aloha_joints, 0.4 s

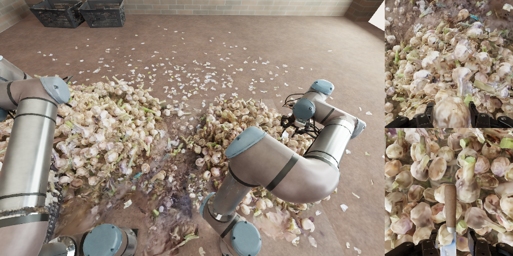R joints 43 -79 89 -99 -90 -12, 479 -595 237, -1 0 -100, 57 82 0, 45. L joints 103 -100 88 -96 -96 -53, 451 484 441, 32 -3 -95, -86 41 -30, 52. Camera -67 -54 964, 63 -2 -78, -2 -100 1
[1.800, -1.739, 1.534, -1.668, -1.675, -0.921, 0.59, 0.745, -1.378, 1.557, -1.732, -1.570, -0.207, 0.51]

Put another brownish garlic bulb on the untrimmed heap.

[1.989, -1.419, 1.303, -1.815, -1.747, -0.428, 0.13, 0.745, -1.378, 1.557, -1.732, -1.570, -0.207, 0.51]
